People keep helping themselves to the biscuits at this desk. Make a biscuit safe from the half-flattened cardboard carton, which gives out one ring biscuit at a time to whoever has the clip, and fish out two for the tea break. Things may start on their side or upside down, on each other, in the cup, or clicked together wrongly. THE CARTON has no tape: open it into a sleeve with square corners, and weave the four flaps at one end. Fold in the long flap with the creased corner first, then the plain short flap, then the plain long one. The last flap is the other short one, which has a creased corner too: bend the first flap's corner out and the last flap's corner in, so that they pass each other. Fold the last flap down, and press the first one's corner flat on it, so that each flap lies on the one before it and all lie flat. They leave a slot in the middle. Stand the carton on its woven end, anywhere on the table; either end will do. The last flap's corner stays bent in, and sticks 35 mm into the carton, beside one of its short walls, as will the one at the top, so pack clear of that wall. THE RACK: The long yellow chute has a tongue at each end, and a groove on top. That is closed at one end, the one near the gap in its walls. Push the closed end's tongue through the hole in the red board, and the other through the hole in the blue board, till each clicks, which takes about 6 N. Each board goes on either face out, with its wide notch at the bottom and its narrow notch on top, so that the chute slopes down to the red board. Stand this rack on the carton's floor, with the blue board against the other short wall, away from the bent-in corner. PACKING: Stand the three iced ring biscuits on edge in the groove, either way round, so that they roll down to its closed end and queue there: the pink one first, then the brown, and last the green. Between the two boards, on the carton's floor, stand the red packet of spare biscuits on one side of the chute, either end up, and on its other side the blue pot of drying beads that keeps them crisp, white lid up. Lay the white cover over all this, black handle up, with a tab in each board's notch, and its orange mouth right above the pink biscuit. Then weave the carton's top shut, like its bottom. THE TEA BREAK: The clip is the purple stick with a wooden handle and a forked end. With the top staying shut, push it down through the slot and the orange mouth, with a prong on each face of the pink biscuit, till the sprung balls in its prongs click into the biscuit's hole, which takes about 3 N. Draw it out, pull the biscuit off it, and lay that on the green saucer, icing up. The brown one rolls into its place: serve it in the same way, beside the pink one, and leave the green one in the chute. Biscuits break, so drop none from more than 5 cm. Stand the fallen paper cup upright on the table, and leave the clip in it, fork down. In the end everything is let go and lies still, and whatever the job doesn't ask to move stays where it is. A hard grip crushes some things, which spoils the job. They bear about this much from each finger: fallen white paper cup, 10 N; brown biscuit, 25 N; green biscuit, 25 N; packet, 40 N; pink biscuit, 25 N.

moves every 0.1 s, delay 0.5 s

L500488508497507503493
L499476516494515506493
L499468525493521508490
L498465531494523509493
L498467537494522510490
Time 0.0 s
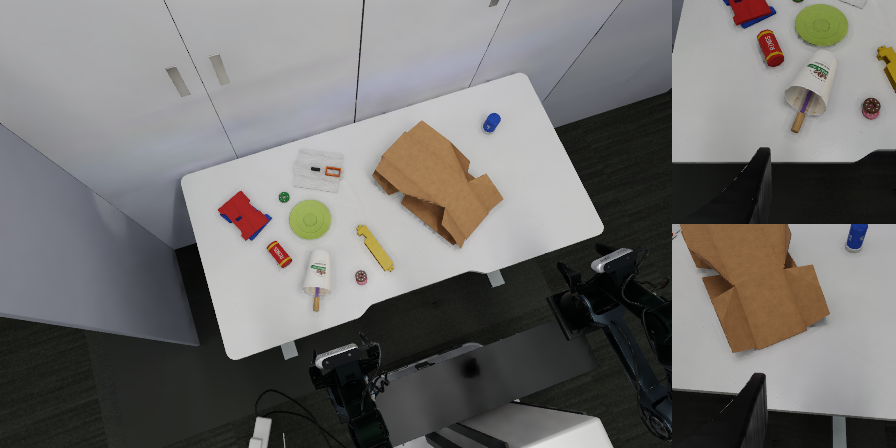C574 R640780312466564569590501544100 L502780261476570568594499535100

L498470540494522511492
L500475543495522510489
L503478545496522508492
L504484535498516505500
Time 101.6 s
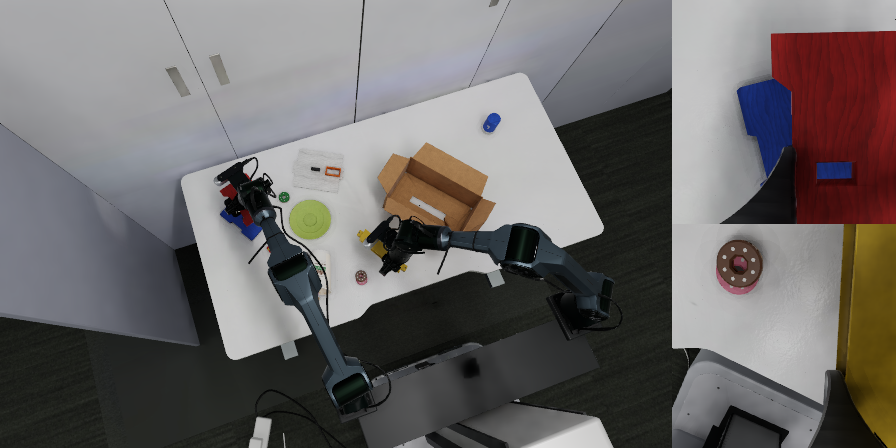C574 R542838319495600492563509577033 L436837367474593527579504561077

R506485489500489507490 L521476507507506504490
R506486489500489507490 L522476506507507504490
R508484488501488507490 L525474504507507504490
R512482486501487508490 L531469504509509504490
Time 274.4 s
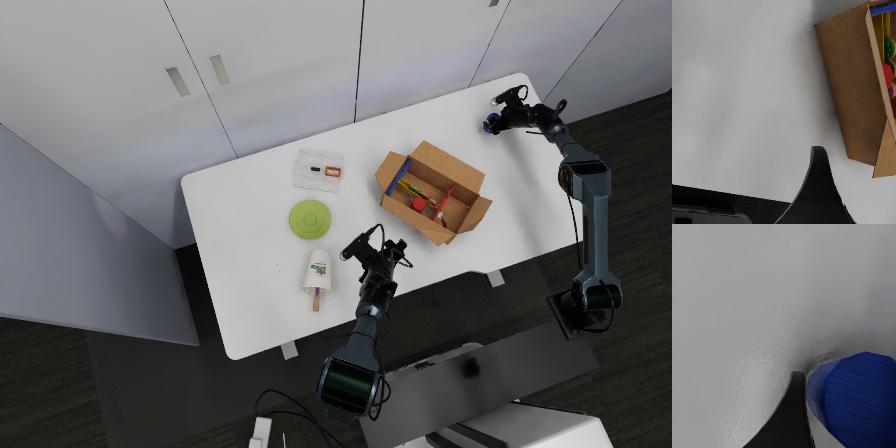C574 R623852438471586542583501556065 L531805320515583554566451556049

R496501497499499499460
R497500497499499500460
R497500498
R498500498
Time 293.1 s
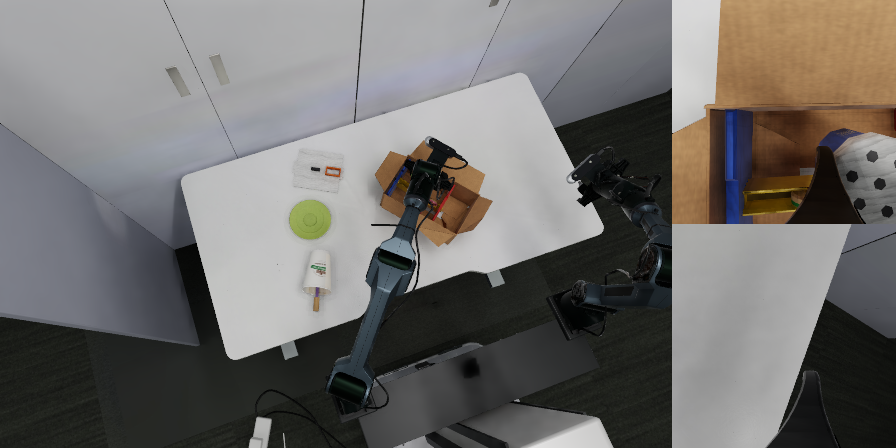C574 R668806372510583554562452562054 L568832382522591534585499448044

hold
hold
hold
hold
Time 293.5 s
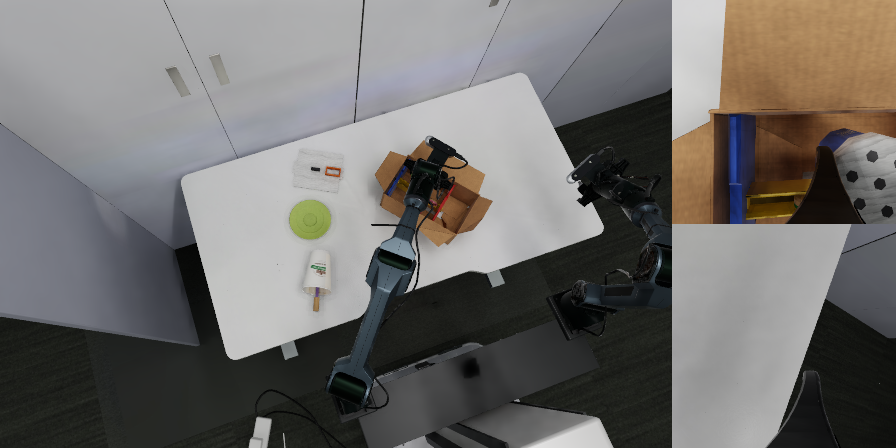C574 R668806372510583554562452562054 L568831383522591536585500448044

L500512502501502499490
L500523504501503499490
L499532503501503500490
L498535500
L498529500
L498518500
L498514500
L498512500
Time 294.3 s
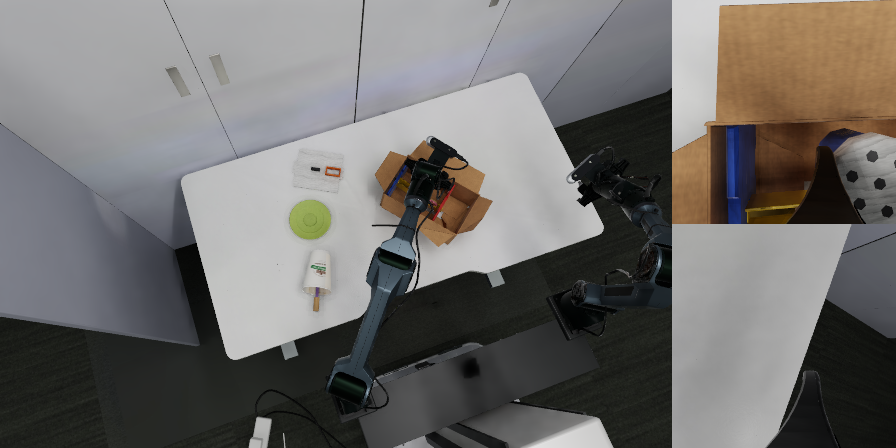C574 R668806372510583554562452562054 L569834384522590537584501446044

L498512501
L498513500
L497511499
L498509500
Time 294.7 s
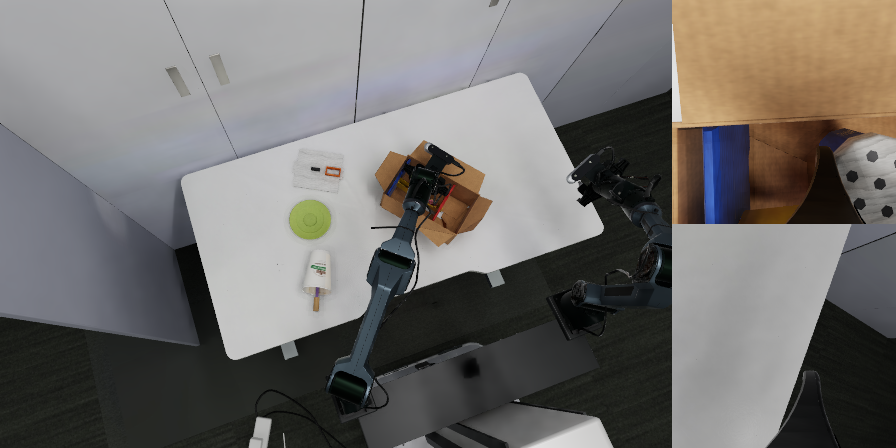C574 R668806372510583554562452562054 L569843383522590537584502445044

L498509500
L498512500
L498509500
L498505500
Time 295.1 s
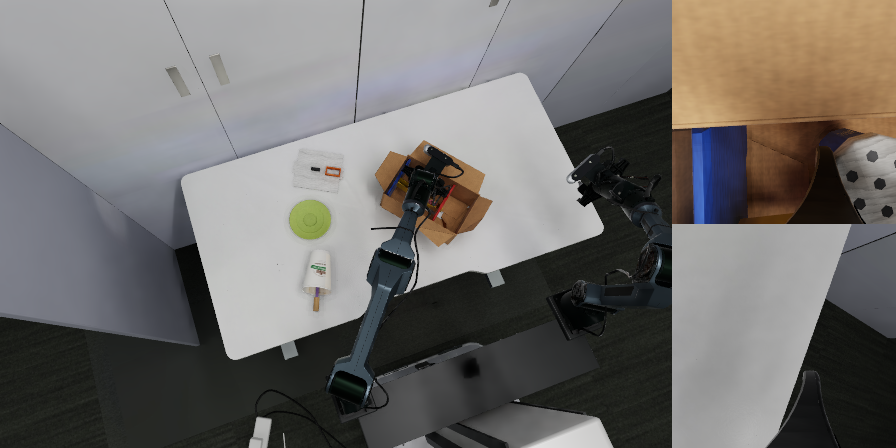C574 R668806372510583554562452562054 L569846383522590537584502445044

L497505500
L497505499499500499514
L497505499499500499511
L497505499498499499508
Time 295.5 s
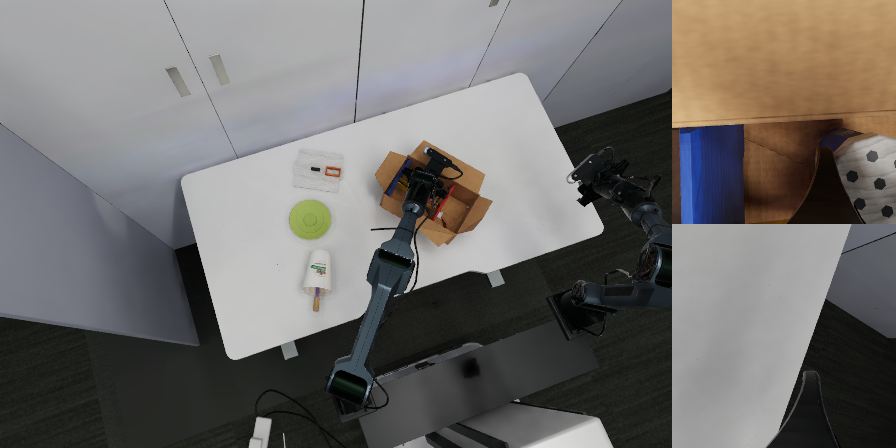C574 R668806372510583554562452562054 L569848383522590537584502445044

L497504498
L498504498
L499503497
L500502497
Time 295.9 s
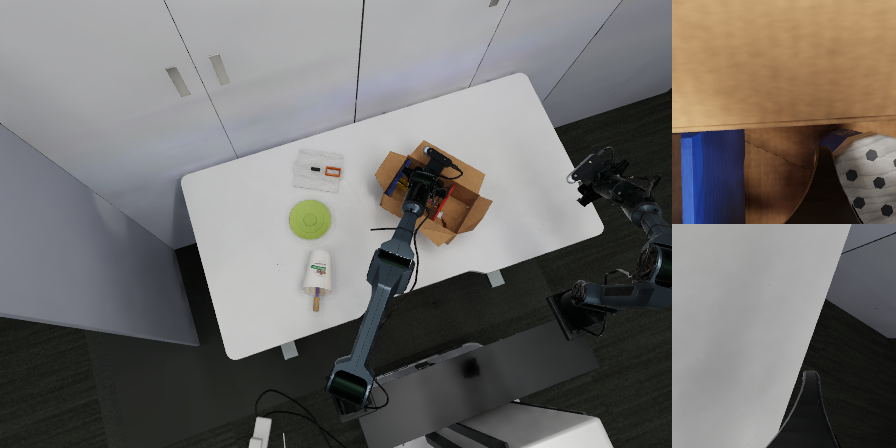C574 R668806372510583554562452562054 L569848384523590538584502445049

hold
hold
hold
hold
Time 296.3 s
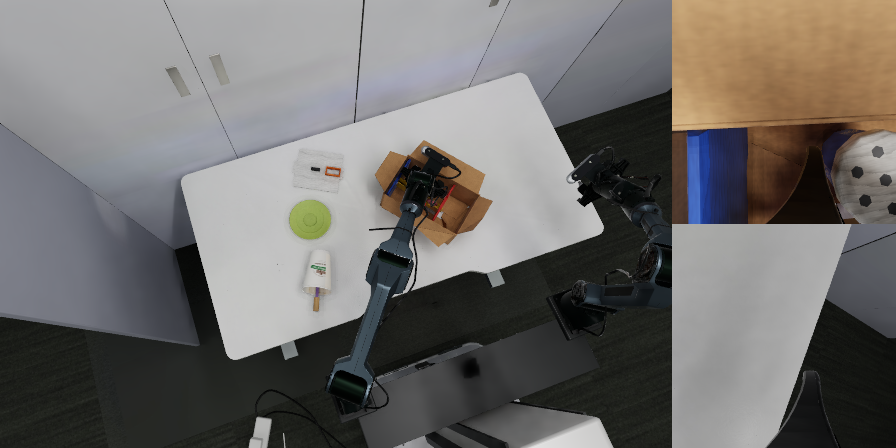C574 R668806372510583554562452562054 L568849384523590537584501446054

hold
hold
L496485495
L491471491
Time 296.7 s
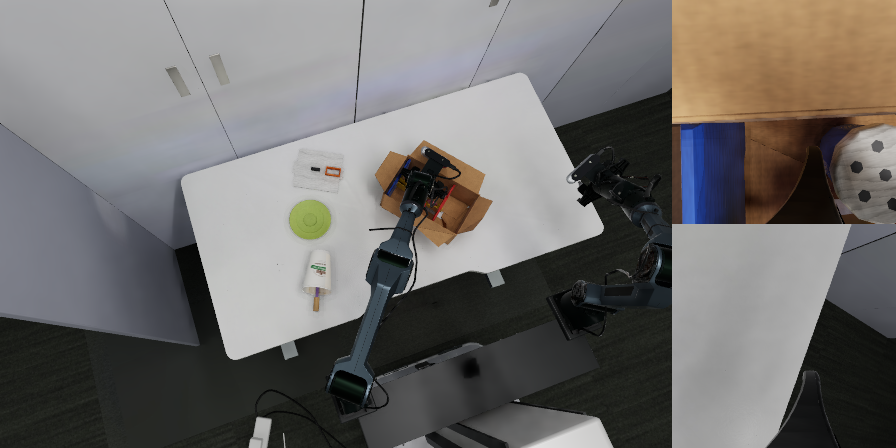C574 R668806372510583554562452562054 L568849383523590536584500446054

L482454501502498498488
L474442515505496497488
L468439521505495496494
L462440519503495497500
L461441515502496497500
L461440513502496497500
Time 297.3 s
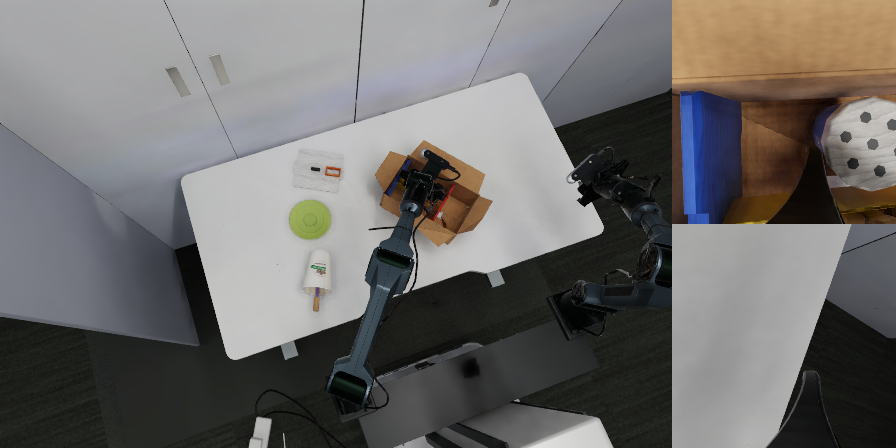C574 R668806372510583554562452562054 L566844380523591534584499446048

L463444510503497497500
L463449508503497497500
L462469509503497497500
L460487511504498496500
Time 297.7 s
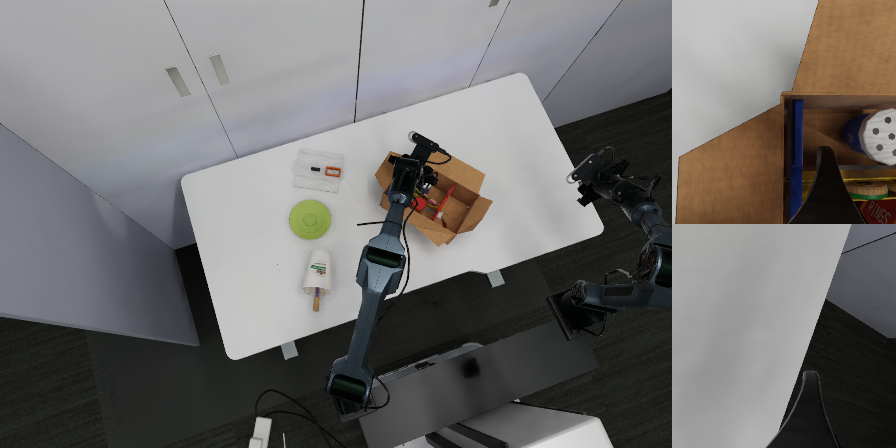C574 R668806372510583554562452562054 L556827386524589539587498451043

L462507512504498496500
L465519512504498497500
L468524513505497497500
L469526512505497498500
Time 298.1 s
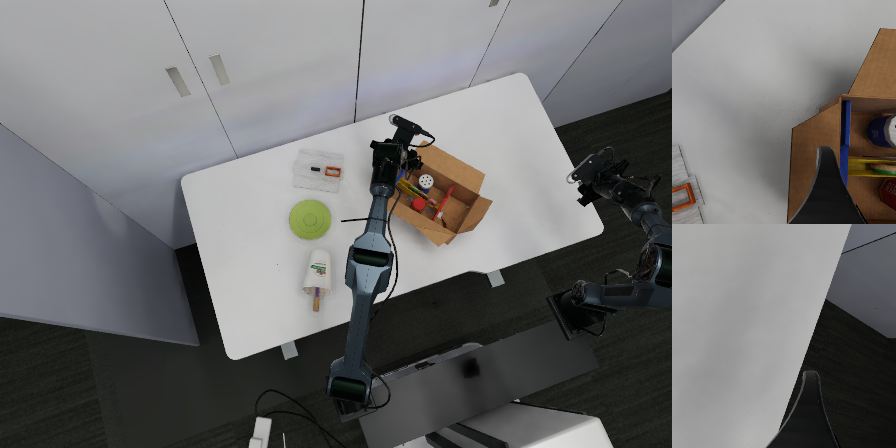C574 R668806372510583554562452562054 L543811390525587542589496455043

L468529510504496498500
L466529509504495498500
L476520507503496499500
L475519505504496499500
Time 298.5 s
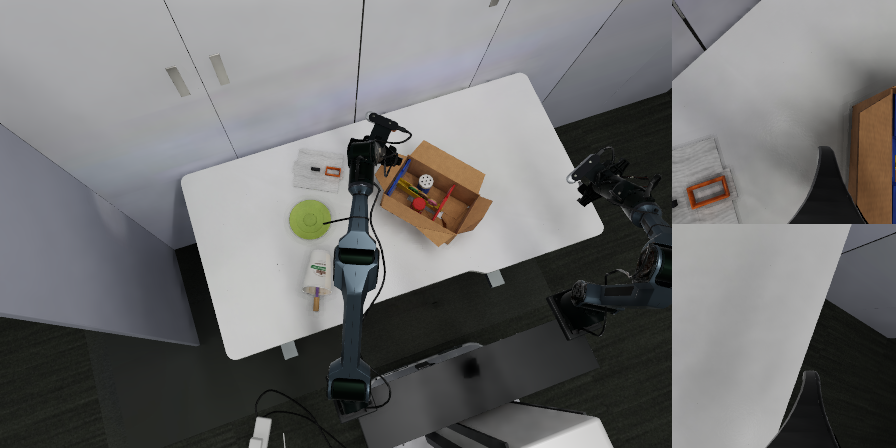C574 R668806372510583554562452562054 L529814394527585546590494457043

L473521504504495500500
L466525504504494500500
L474517504503495500500
L471518502503495501500
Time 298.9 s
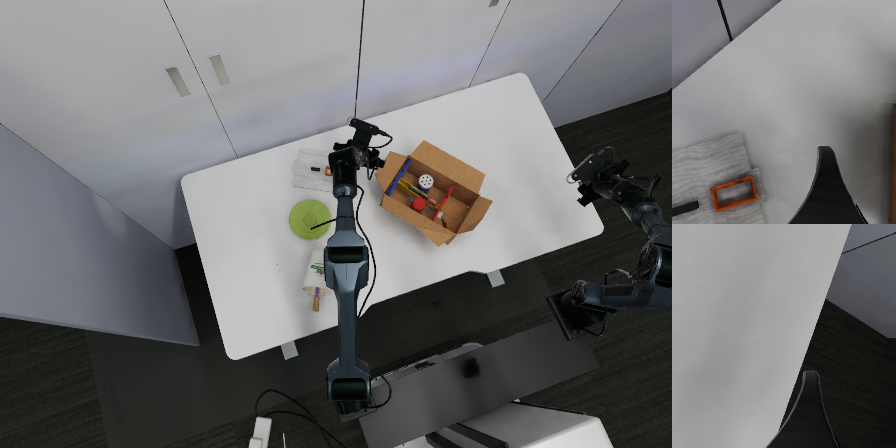C574 R668806372510583554562452562054 L519823396527582549592493461043

L468520500503494501500
L465524499503493502500
L474519499502494501500
L472519497502494502500
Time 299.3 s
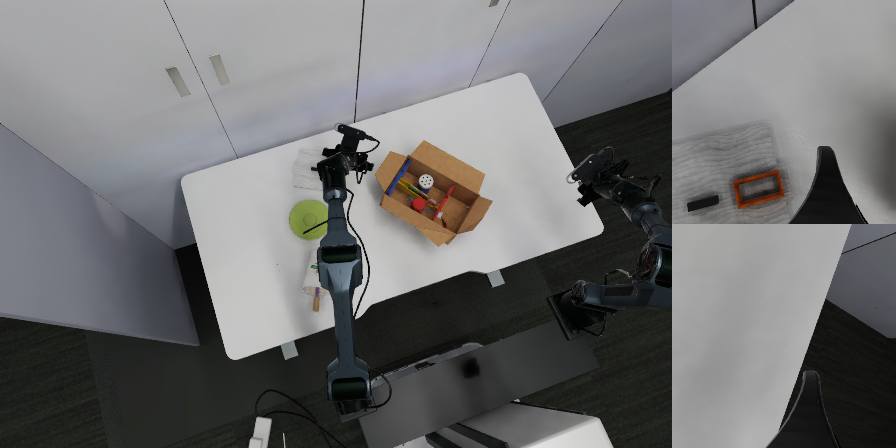C574 R668806372510583554562452562054 L513829396526581553593493464043

L467520496502493502500
L466522495502493503500
L473518496501494502500
L476516495501495502500
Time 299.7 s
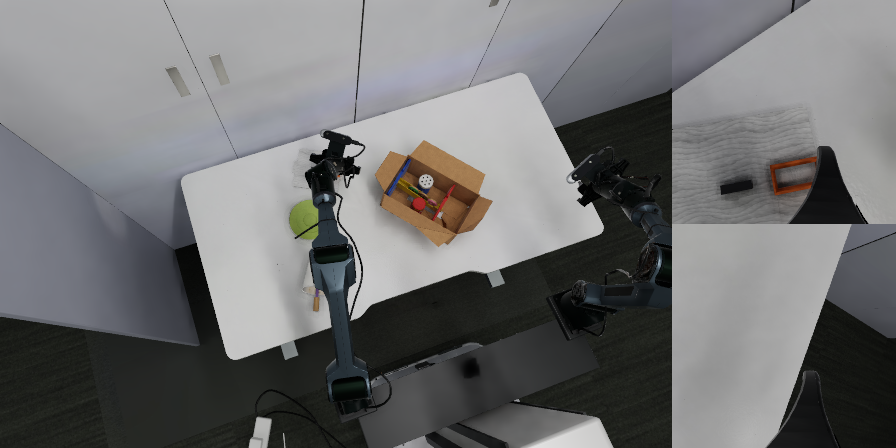C574 R668806372510583554562452562054 L502836396522580556595495471043

L478513495501495502500
L481512495501496502500
L483511495500496502500
L485510495500496502500
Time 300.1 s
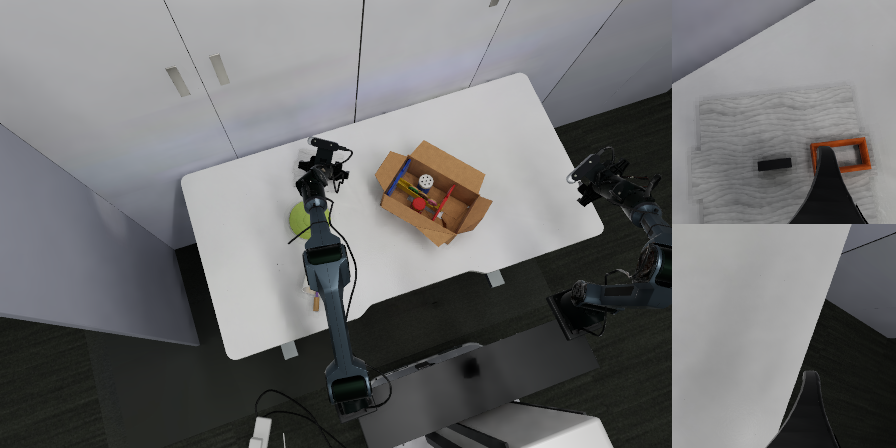C574 R668806372510583554562452562054 L493842394517579558597497477043

L487509496500497502500
L488508496500497502500
L489507496500497502500
L489507496500497501500
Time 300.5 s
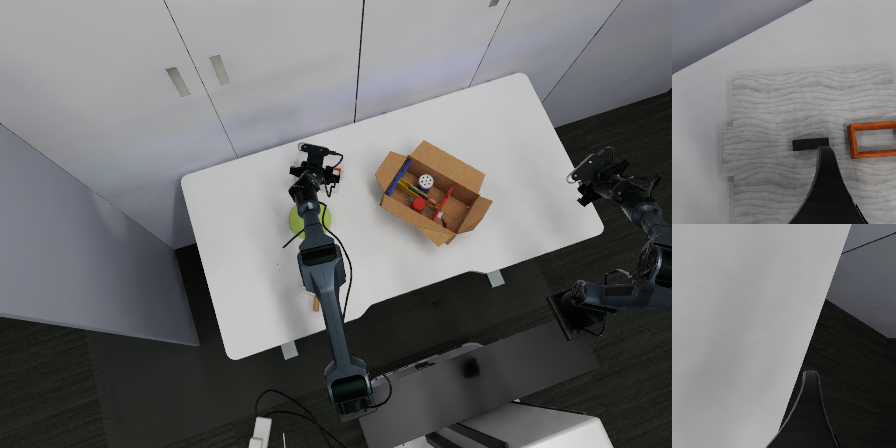C574 R668806372510583554562452562054 L488845393514579559598498480043

L490507496
L492506497
L494505498
L496504498
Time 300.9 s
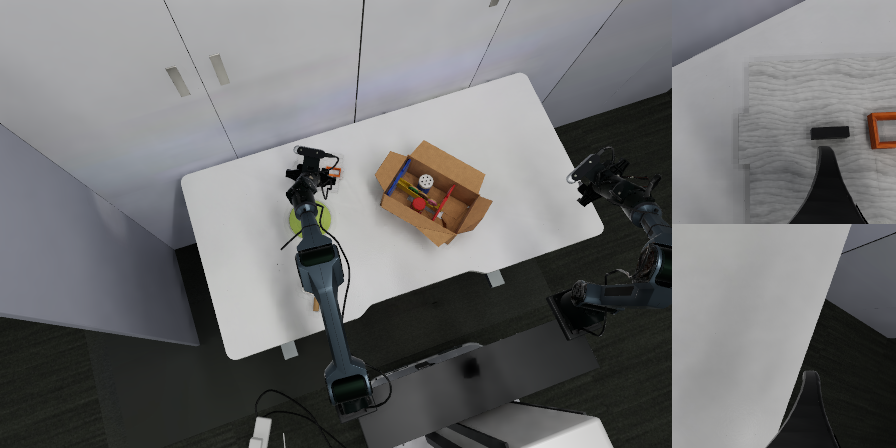C574 R668806372510583554562452562054 L485847392511579560599499483043

L496503499
L496502499
L497502499
L497502499
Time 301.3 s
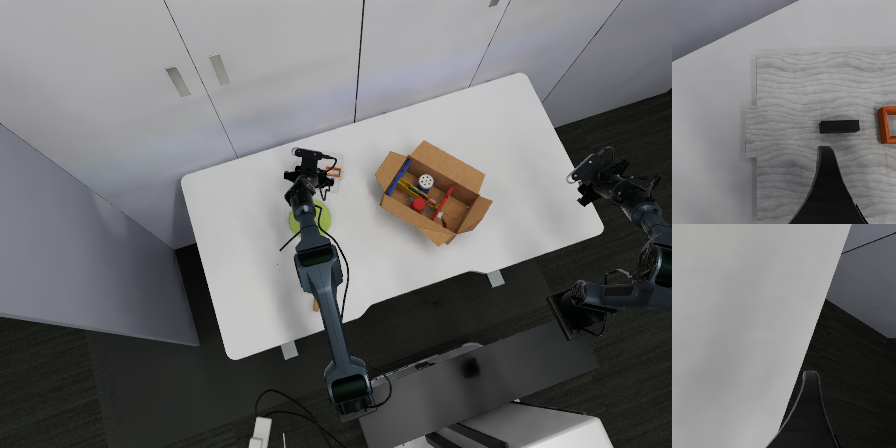C574 R668806372510583554562452562054 L483848391510580560599499484043

L498501499
hold
hold
hold
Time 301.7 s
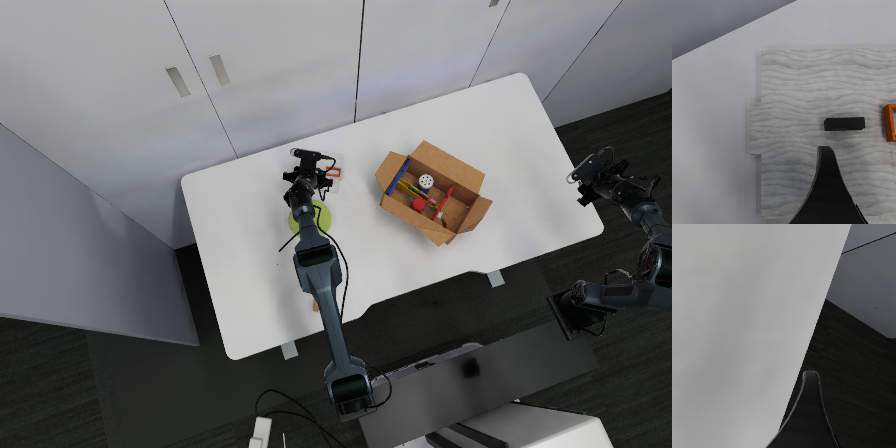C574 R668806372510583554562452562054 L482848391510579560599499485043

hold
L503509509
L506516515
L506520517
L509515511
L510512509
L508510508
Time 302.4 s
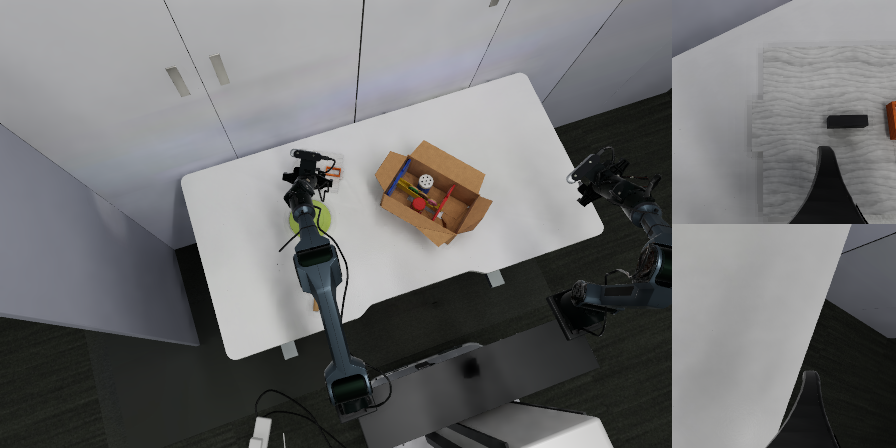C574 R668806372510583554562452562054 L482849392509579560599500485043

L507509508
L507509506
L507507504
L506506504
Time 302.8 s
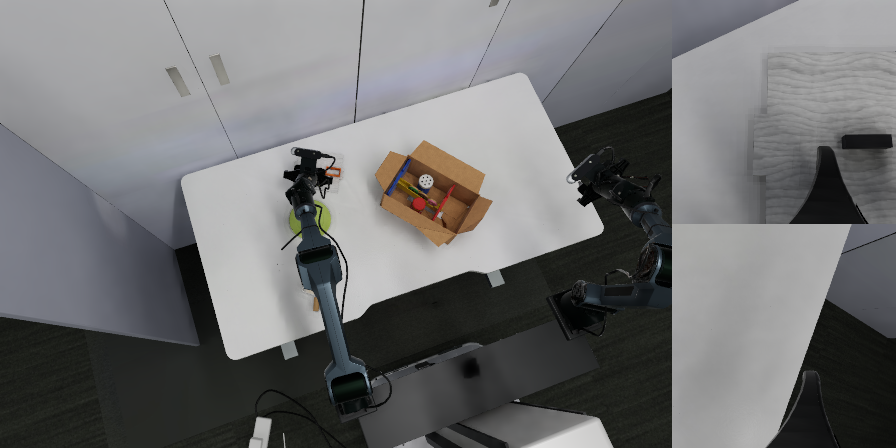C574 R668806372510583554562452562054 L482855396508579561599500486043

L506506504
L505506504
L506507503
L505504502
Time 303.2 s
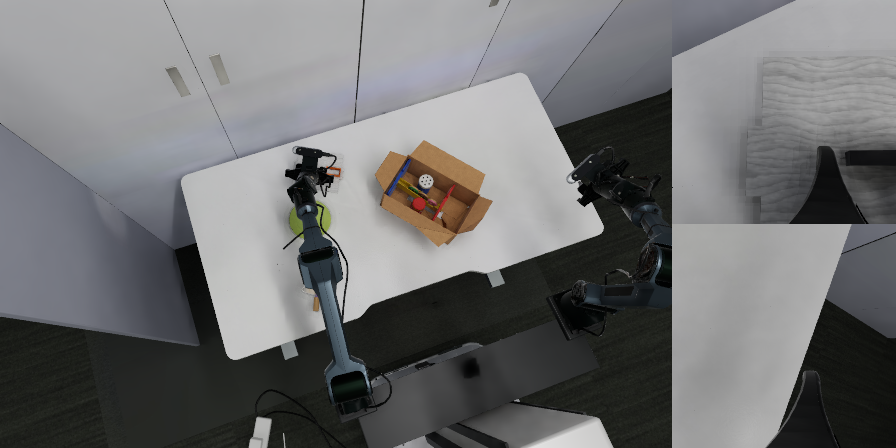C574 R668806372510583554562452562054 L483859398508579561599500486043

L505501501
L505501499499502501460
L505501499499502501460
L505501499499501501472
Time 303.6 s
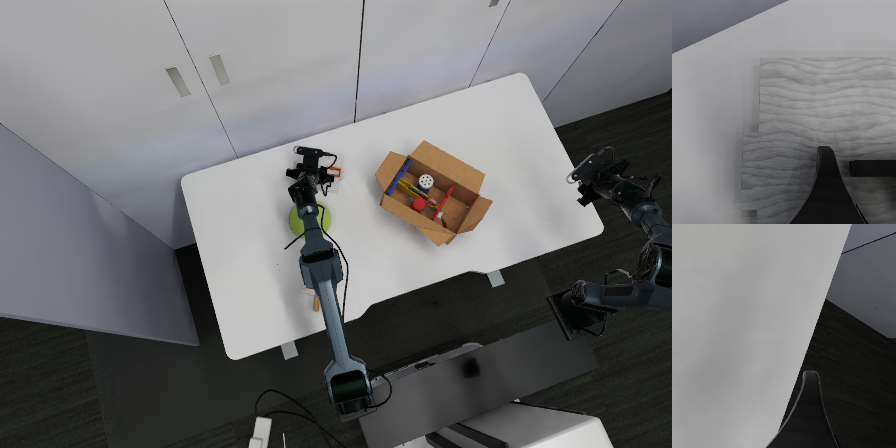C574 R668806372510583554562452562054 L483862400508579561599500486043

L503501499499501500473
L503501499499501500473
L503500499
L503501499
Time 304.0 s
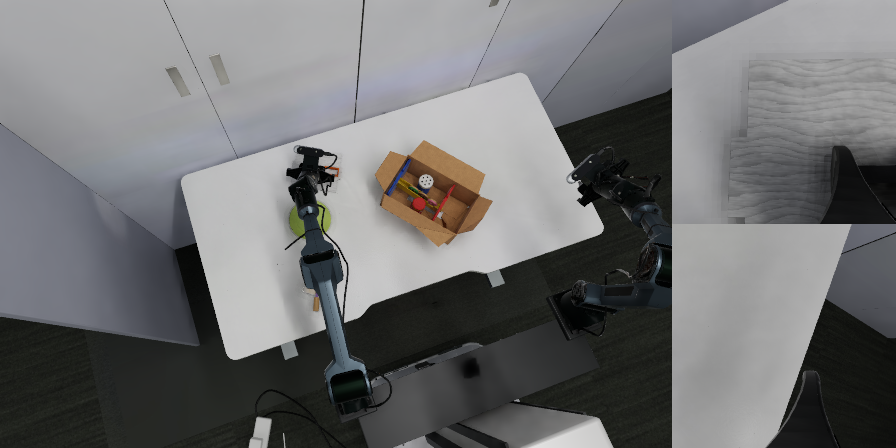C574 R668806372510583554562452562054 L483862400508579561599500486028

L503500499
L502500499
L502501499
L502500500
L502500500
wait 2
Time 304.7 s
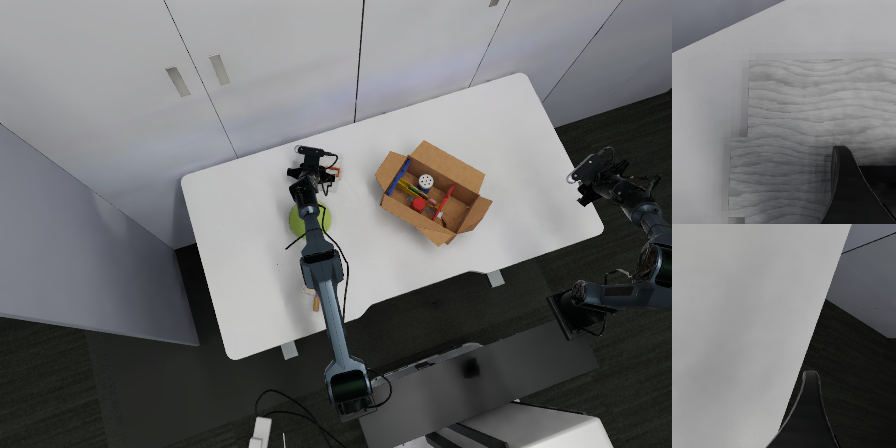C574 R668806372510583554562452562054 L484862400508579561599500486028

hold
hold
hold
hold
L499484500
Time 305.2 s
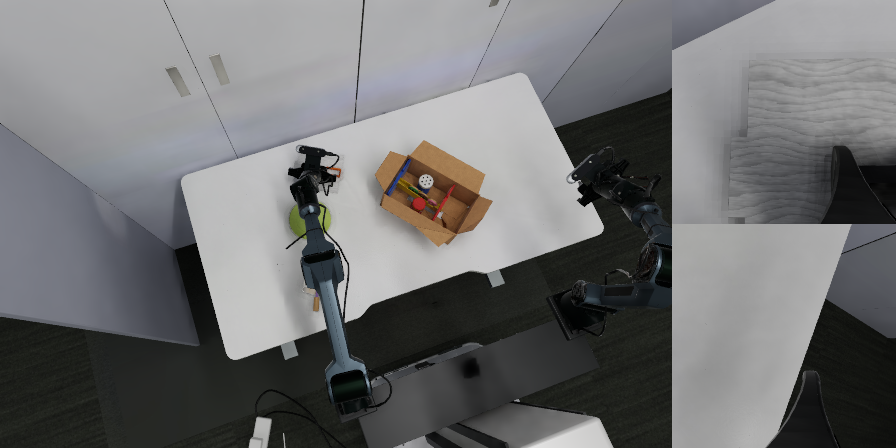C574 R668806372510583554562452562054 L485862400509580560599500484028

L500467501
L511450504501502500490
L520435511503504500490
L529428513504506499490
L534428511503507499490
L535431506501507499490
L533431502501507500490
L532429499501507500490
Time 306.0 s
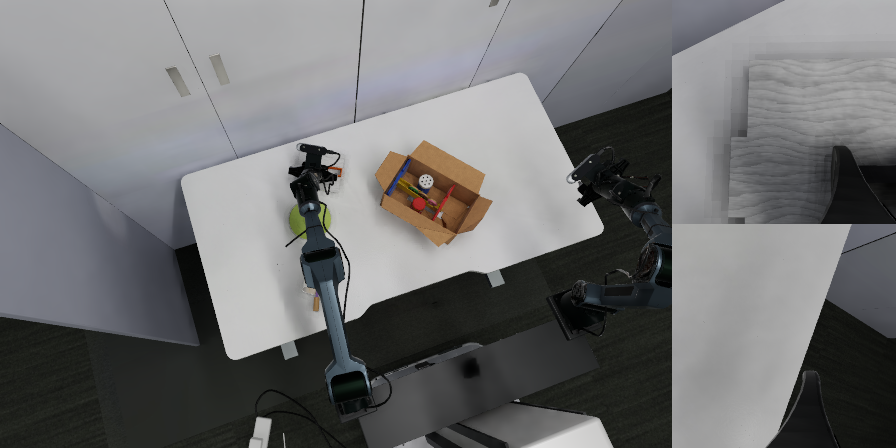C574 R668806372510583554562452562054 L487852400511581558598500483028

L531426498502506500490
L531427495502505500490
L531428492502505501490
L534443491502505501490
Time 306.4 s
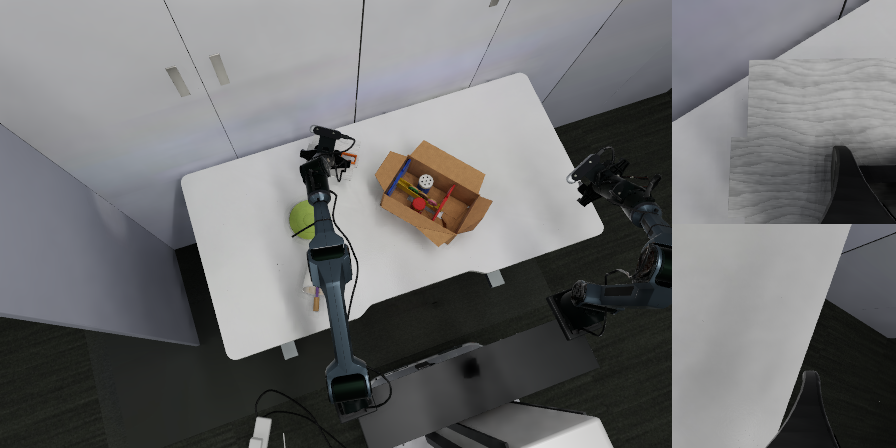C574 R668806372510583554562452562054 L498835402516580558597499475028

L536457491502505500490
L528473493502503500490
L529490492501503499490
L531500493501503499490
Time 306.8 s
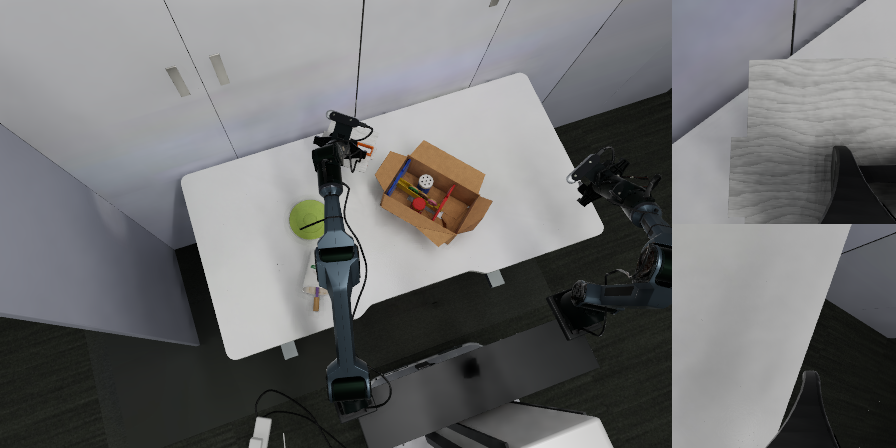C574 R668806372510583554562452562054 L510813401521580556594499466028

L535502495502503499490
L538501494503503499490
L538500493504503499490
L537501493505502498490
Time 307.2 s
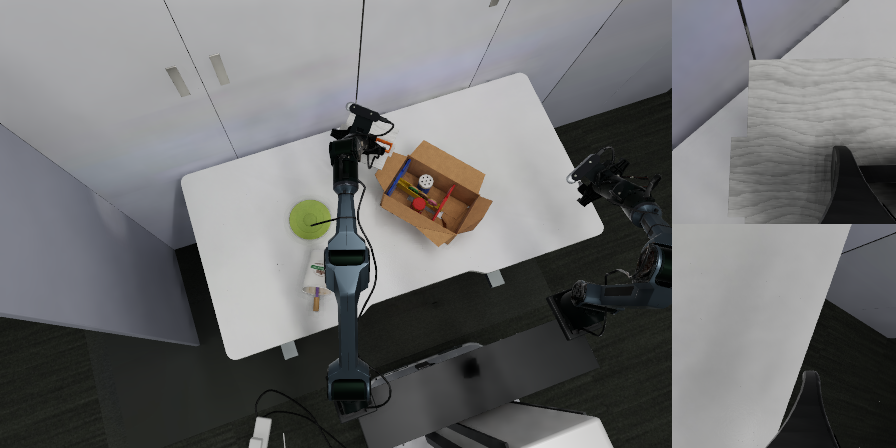C574 R668806372510583554562452562054 L522804397524581554592499461028

L525496497505501498490
L524497495504501498490
L527497491504501498490
L532500488504502498490
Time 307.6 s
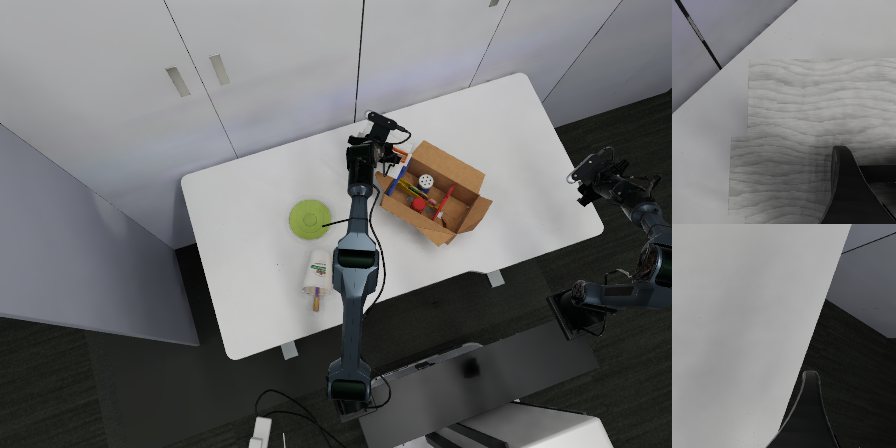C574 R668806372510583554562452562054 L533810394527582551590498456028

L526496492504501498490
L525497490504501498490
L525498487504501498490
L529500484504502498490
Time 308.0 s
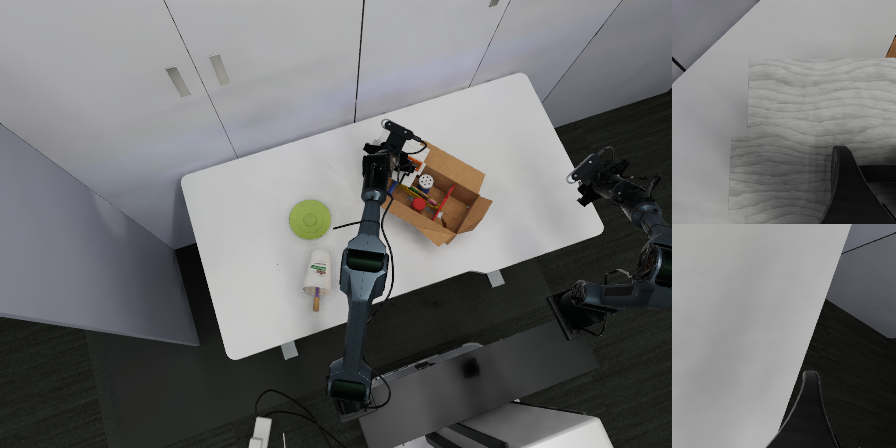C574 R668806372510583554562452562054 L542814390528582551588499453028

L523497489504501498490
L522497488504501498490
L519497487504501498490
L519497486504501498490
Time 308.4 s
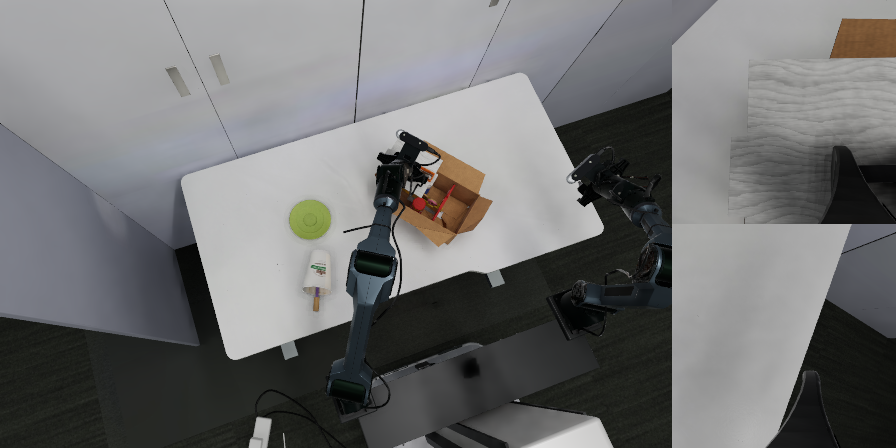C574 R668806372510583554562452562054 L552819384530582550586499449028

L518497488504501498490
L513494493504500498490
L507495499504500498490
L503496503504499498490
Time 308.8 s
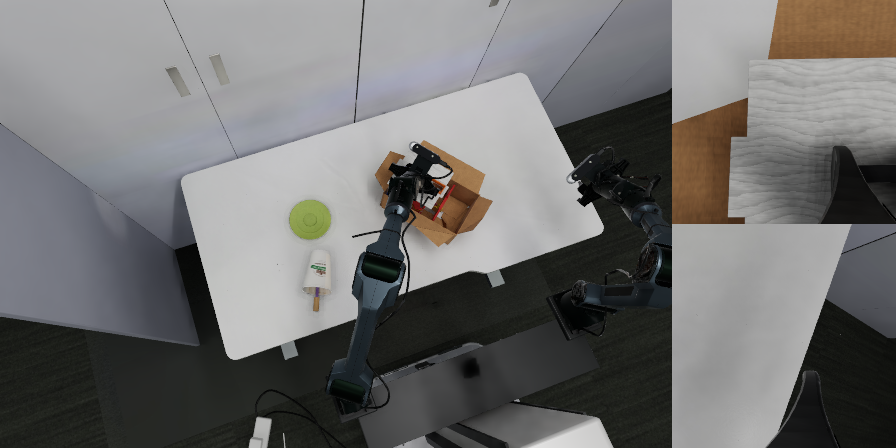C574 R668806372510583554562452562054 L560823378531582549584500446028

L501497505504499498490
L501499505503499499490
L501501504503499499490
L501503503
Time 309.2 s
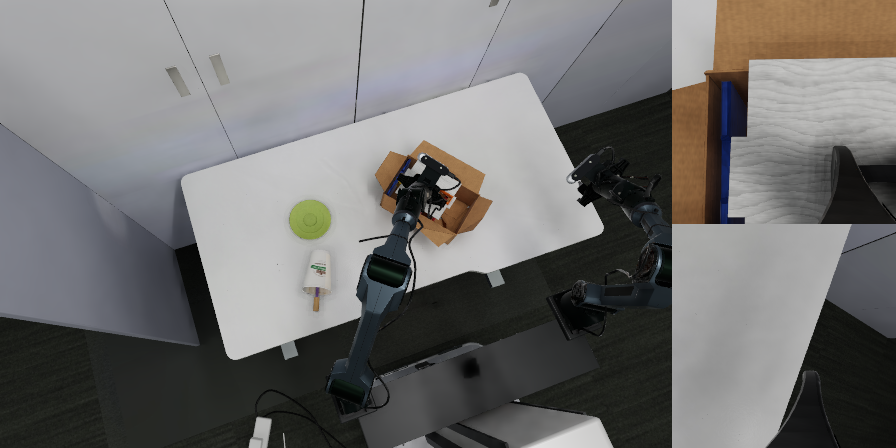C574 R668806372510583554562452562054 L565826372533581548583499445028

L501504503
L501502504
L501499504
L501496504
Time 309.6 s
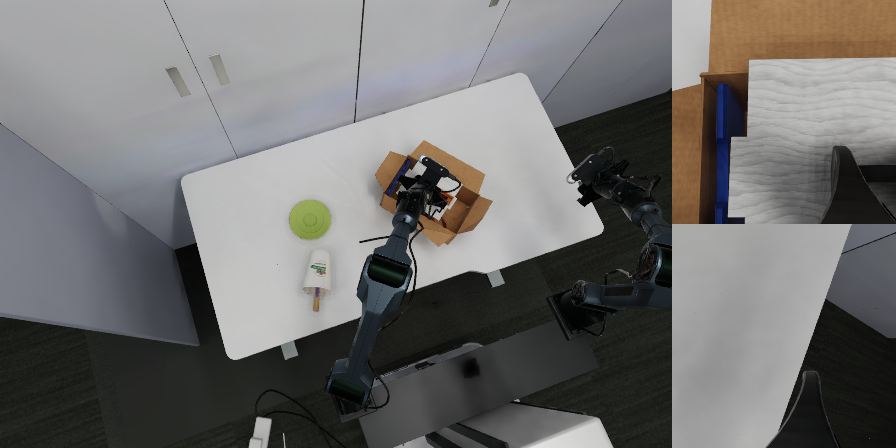C574 R668806372510583554562452562054 L565827372533580549583500444028

L500494504
L501494504
L500494504
L500495503
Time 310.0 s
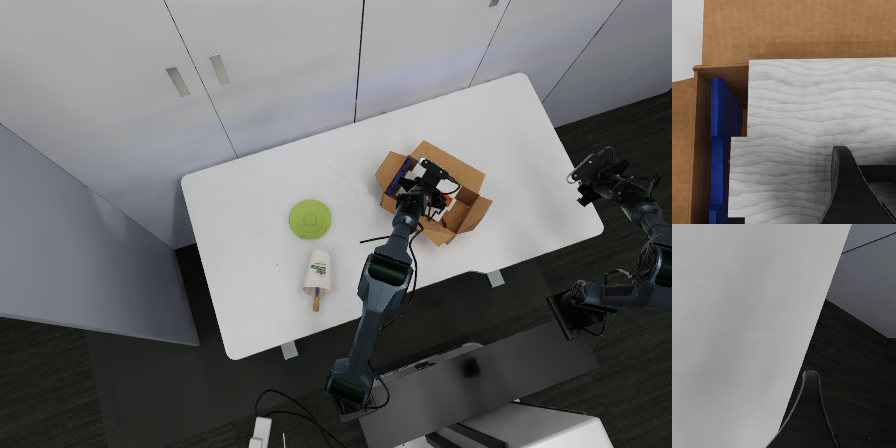C574 R668806372510583554562452562054 L566830372533580550583500444028

L500495502
L500496501
L500497501
L500497501
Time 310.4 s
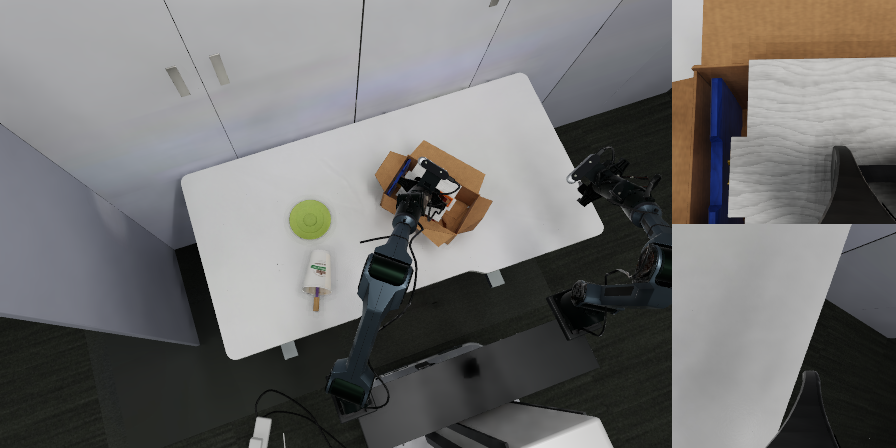C574 R668806372510583554562452562054 L566830372533580550583500445028

L500497501
L500498501
hold
hold
hold
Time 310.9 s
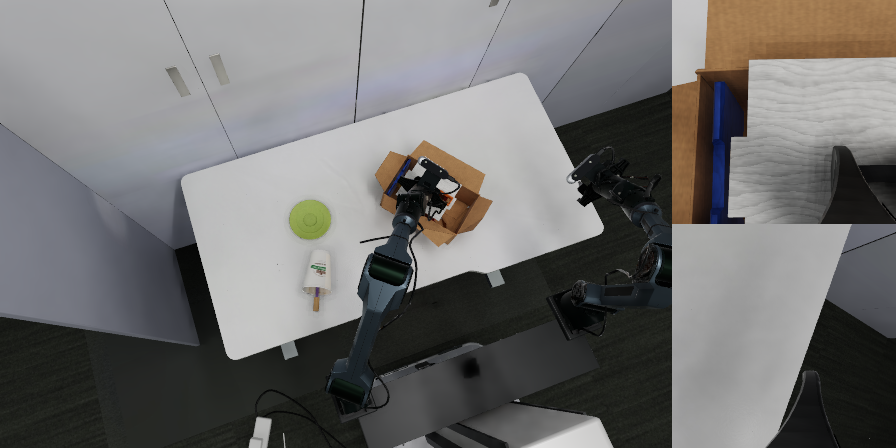C574 R668806372510583554562452562054 L566829373533579551584500445028

L497505501499500499490
L495509501499501498490
L493512502
L493513501499500499490
L492514500498500499490
L493515499
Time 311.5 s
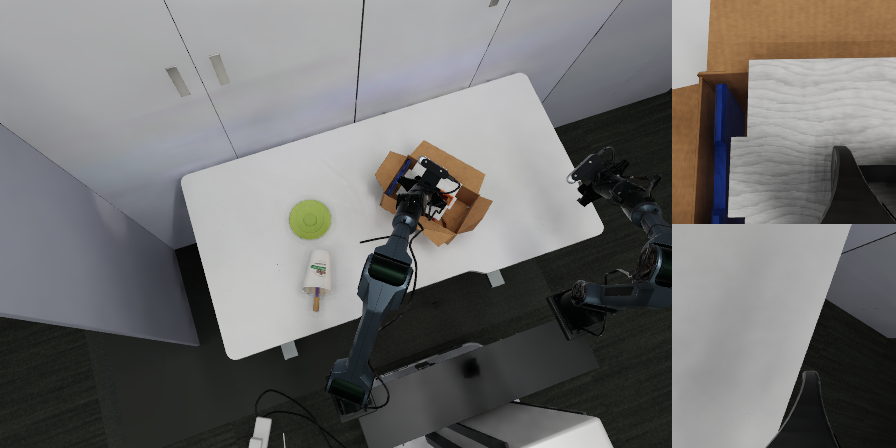C574 R668806372510583554562452562054 L566829373534579551584500445028

L492515500498500499490
L492516500
L492516500498500499490
L493513499
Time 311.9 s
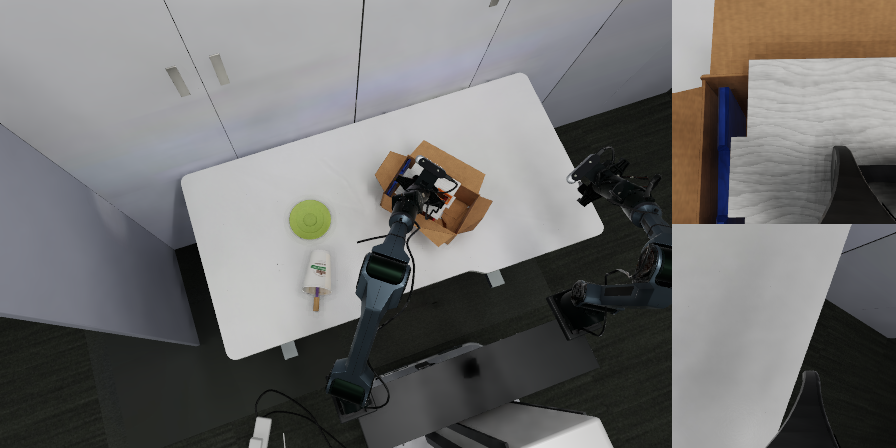C574 R668806372510583554562452562054 L565830374536578551583498444028

L495510499
L497509498
L497509498
L497509498
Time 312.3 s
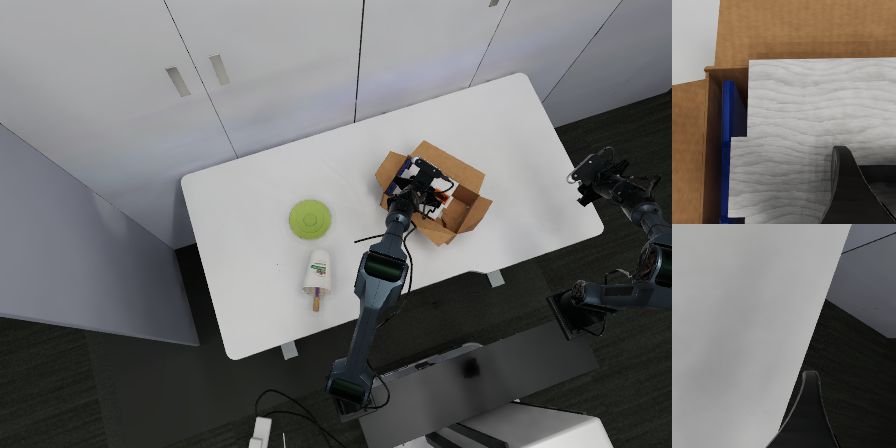C574 R668806372510583554562452562054 L564832374538577551583497444028

L497508498
L498506498
L498504499
L499503499
